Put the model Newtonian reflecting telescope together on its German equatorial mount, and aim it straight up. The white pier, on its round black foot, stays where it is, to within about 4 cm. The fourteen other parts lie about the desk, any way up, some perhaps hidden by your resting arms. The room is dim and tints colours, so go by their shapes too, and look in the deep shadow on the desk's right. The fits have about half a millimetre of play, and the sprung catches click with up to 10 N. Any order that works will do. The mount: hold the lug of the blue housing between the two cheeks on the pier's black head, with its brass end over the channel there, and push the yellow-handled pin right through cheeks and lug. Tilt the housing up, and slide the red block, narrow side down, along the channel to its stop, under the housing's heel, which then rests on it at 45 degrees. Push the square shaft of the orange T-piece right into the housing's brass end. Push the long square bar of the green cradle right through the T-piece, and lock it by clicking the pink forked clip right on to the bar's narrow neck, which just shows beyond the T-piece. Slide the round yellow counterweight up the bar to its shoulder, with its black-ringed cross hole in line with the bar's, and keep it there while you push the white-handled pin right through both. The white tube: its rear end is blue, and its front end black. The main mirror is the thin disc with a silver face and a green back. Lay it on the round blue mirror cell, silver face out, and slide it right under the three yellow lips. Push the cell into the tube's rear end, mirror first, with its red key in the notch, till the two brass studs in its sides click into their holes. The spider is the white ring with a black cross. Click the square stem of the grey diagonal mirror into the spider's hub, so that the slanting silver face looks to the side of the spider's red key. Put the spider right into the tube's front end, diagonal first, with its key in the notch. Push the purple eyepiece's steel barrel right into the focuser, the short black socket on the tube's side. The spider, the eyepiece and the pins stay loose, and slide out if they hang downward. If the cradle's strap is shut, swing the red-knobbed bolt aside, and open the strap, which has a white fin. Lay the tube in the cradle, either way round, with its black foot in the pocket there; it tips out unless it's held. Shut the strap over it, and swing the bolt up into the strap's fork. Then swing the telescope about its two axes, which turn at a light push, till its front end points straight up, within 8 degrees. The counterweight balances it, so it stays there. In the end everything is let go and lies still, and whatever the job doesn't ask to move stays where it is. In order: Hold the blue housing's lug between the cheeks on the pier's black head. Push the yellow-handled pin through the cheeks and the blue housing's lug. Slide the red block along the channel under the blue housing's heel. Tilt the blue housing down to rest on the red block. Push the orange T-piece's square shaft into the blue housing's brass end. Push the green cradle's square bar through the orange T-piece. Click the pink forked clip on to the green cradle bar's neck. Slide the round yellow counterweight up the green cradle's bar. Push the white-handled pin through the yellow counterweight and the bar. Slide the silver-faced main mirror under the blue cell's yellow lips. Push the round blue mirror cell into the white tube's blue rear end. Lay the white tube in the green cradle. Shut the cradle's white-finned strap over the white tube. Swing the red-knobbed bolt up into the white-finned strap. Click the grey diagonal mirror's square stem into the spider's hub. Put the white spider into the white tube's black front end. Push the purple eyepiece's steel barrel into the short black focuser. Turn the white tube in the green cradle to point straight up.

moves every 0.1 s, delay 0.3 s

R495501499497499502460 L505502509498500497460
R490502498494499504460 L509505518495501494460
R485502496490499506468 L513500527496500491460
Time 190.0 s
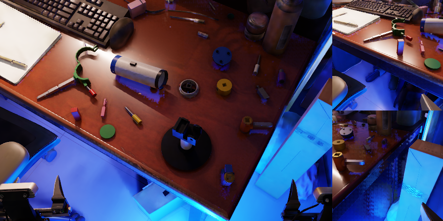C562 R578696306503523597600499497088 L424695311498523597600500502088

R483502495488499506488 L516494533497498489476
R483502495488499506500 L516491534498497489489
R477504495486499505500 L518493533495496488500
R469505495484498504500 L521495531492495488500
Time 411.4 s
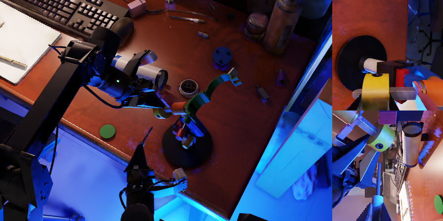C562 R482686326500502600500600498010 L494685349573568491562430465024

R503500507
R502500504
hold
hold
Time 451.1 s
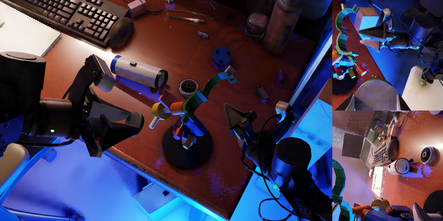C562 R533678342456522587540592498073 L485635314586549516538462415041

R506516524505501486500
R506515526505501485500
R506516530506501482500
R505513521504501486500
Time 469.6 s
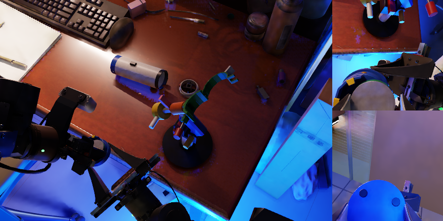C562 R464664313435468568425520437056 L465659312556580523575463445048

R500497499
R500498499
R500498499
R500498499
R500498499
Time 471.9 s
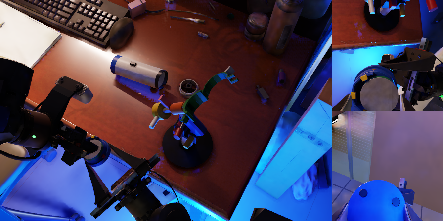C562 R464664313435467568425519437056 L461655313553583516573465442048

L498502500
L498502500
L498502500
L498502500
L498502500
L498501500
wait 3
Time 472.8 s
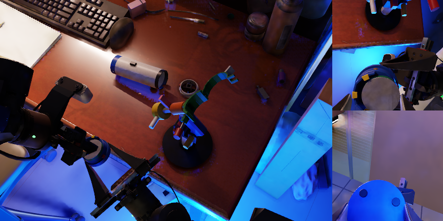C562 R464664313435467568425519437056 L461656314552584516574466442048

L499501499500500500527
L499501500500500501527
L500502500501500501516
L501504500
L501505500
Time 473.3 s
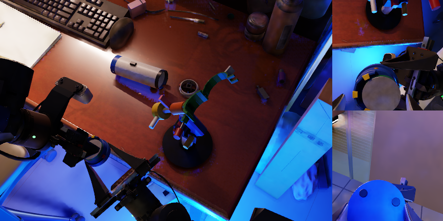C562 R464664313435467568425519437056 L461656313552584516574466442073

L502504501
L501503501
L501502502
L501502502
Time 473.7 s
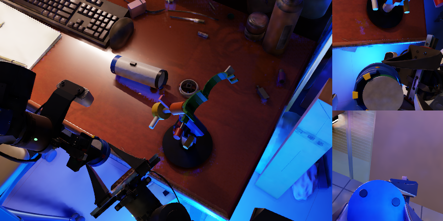C562 R464664313435467568425519437056 L461658313551585516574466442075

L502503501
L501502501
hold
hold
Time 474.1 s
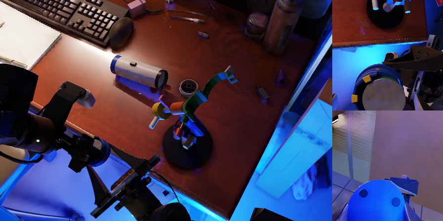C562 R464664313435467568425519437056 L461659313551585516574466442075

hold
L500499501501500500494
L500499501500500500494
L500499500500500500489
L500500500500500500489
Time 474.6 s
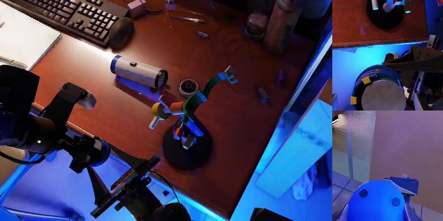C562 R464664313435467568425519437056 L461660313551584516574467442073

L500500500500500500489
L500500500500500500489
L500500500500500500489
L500500500500500500489
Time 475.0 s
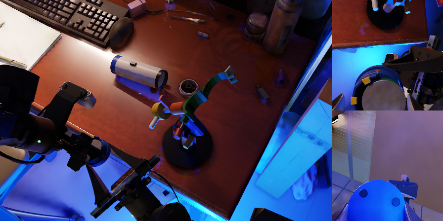C562 R464664313435467568425519437056 L461659313551584517574467442060

L500500500500500500489
L500500500500500499489
L501499500500500499489
L502499499499501499494
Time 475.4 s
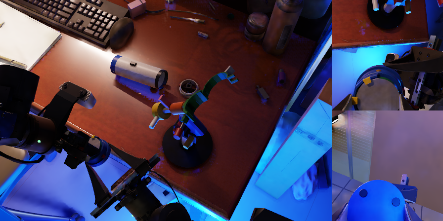C562 R464664313435467568425519437056 L461659314551585517574467442045

L501499499499501499494
L501500499499501499494
L502500499500501499504
L502499499
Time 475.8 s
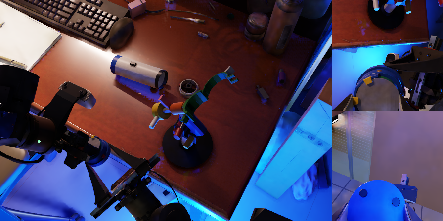C562 R464664313435467568425519437056 L461659314551585517574467442045

L502500499500500499519
L501500499500500499519
L501499500500500499512
L501498500
L502499500
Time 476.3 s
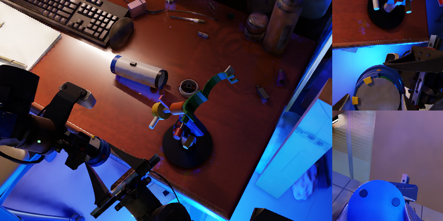C562 R464664313435467568425519437056 L461660313551585517574467442062

L502499500
hold
hold
hold
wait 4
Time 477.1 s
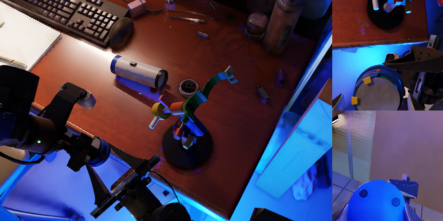C562 R464664313435467568425519437056 L461660313551584517574467442063

R500501500501500501490 L496490501502500500513
L493481503504500499513
L490477513508503502507
L489480522510505506500
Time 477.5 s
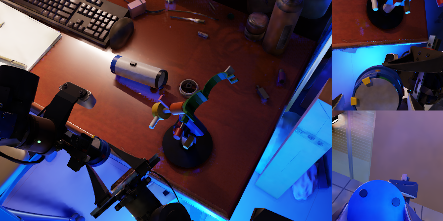C562 R464664313435467568425519437056 L461659313551584517574467441065

L491489518507504506500
R505500499 L492499522506505509500
R509499498500499499490 L493505531507506512500
R509498498 L494506527506505510500
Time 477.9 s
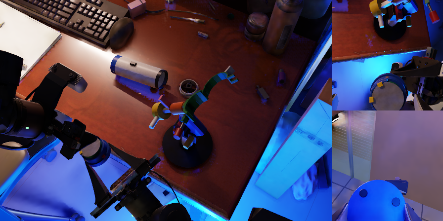C562 R464664313435466568424519437056 L459650320551582526572476435075

R512496497499499498490 L496509526507507510500
R517497495499498496490 L498512530508509512500
R513498497499498497490 L498511525507507510500
R517499496498497497490 L498514525507507510500
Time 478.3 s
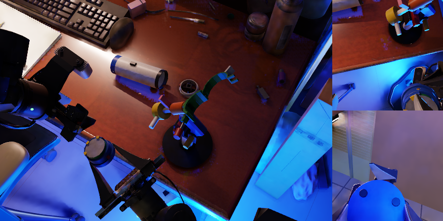C562 R467663312434467567425520437056 L457651330544585529570488429075

R524500494497497495490 L499516529508509512500
R519497495498498497490 L499515524505507510500
R521499495498498496490 L499512521505506509500
R529501494497497493490 L500511521506507509500
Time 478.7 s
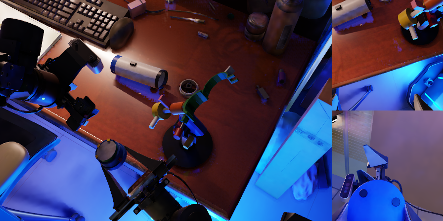C562 R475662310431471566428523435056 L458657340537587532563502422075

R536498495497497493490 L500516525506508510500
R536500496497497493490 L499518525506508510500
R535504497496497493490 L499517525506508510500
R535505498496497493490 L500517525506508511500
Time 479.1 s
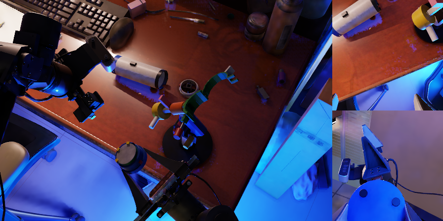C562 R486659308428475565431526433056 L459663348531589533555512417075

R535507500497498493490 L501518524505508511500
R535508502497499493490 L500517524506508511500
R535509504497500493490 L500517524506508511500
R534510508497500493490 L500517524505508511500
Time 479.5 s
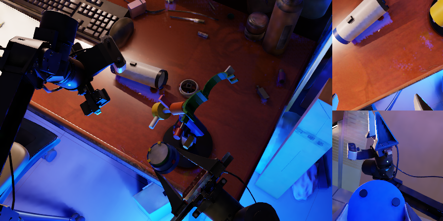C562 R501658306425482564434529431056 L461670357525590536544522413075

R533512511497501493490 L500517524505508511500
R533512512498501494490 L500516523505508511500
R532513514498501494490 L500515522505508511500
R530515516499501494490 L501515522505508511500
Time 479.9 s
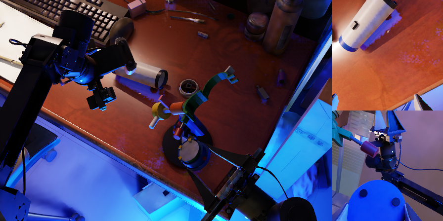C562 R515659309425488565435532431056 L462677365518590538532532411075

R529515518499502494490 L500515522505508511500
R516510511499500497490 L499509514504505507500
R516510511499500497490 L500511517504507509500
R522510516500501497490 L501516523505509512500
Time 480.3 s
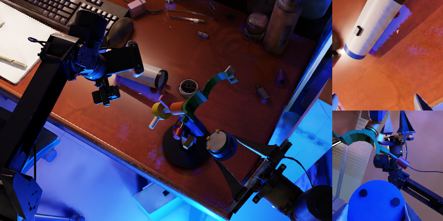C562 R529663315427494568435536433056 L463683372512590541518539410075

R522509516500502497490 L502523526506511515500
R516505511 L502522525506512516500
R507501505 L502516524507512516500
R502499502 L502514522506512516500
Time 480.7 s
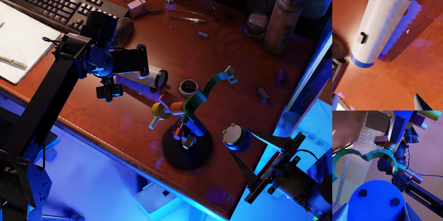C562 R537667321428498569435537434056 L465690379507589544503544410075

L503515520506512516500
L504514518505511515500
L502509513504507511500
L502506509503505509500
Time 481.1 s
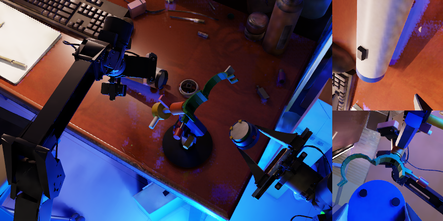C562 R538668321427498569436538433056 L467698387499586550481549415075

L503504508503504507500
L503505508503503507500
L503505506502503506500
L504502504502501504500
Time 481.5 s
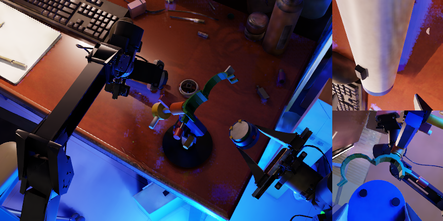C562 R538668322427498569436538433056 L469701390495584553468549419075

L504501502502500502500
L504501502
L504502501
L502502501
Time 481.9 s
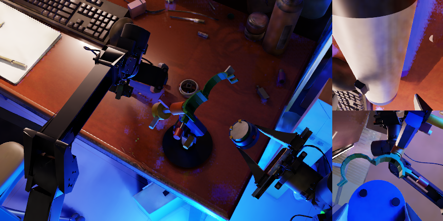C562 R538668322427498569436538433056 L472703391493584555464549421075

hold
L497498502
L497498502
L497498501
